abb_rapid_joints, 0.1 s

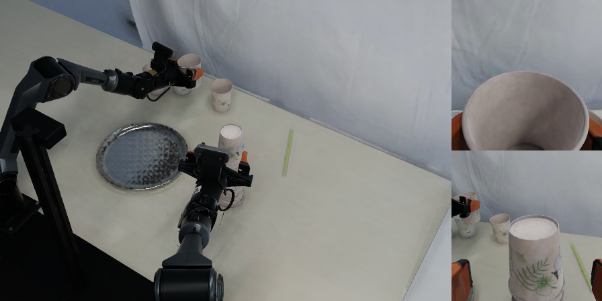R joints 24 51 -14 27 -27 -19, 274 -179 247, 93 32 -16, 31 -95 -7, 91. L joints -19 128 -82 -16 -25 11, 590 133 150, 95 -17 -27, -16 -98 7, 67. Camera -496 -666 1215, 59 36 -72, 53 -85 0
T_ROB_R: MoveAbsJ [23.9,51.0,-14.3,27.2,-26.8,-18.8], vmax, fine, tool0;
T_ROB_R: g_MoveTo 91.4;
T_ROB_L: MoveAbsJ [-18.8,127.8,-82.3,-16.2,-24.5,10.7], vmax, fine, tool0;
T_ROB_L: g_MoveTo 66.9;

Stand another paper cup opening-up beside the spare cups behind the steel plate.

T_ROB_R: MoveAbsJ [23.2,51.8,-14.0,26.3,-26.9,-21.7], vmax, fine, tool0;
T_ROB_R: g_MoveTo 91.8;
T_ROB_L: MoveAbsJ [-20.3,128.1,-82.5,-23.0,-25.1,20.3], vmax, fine, tool0;
T_ROB_L: g_MoveTo 61.1;
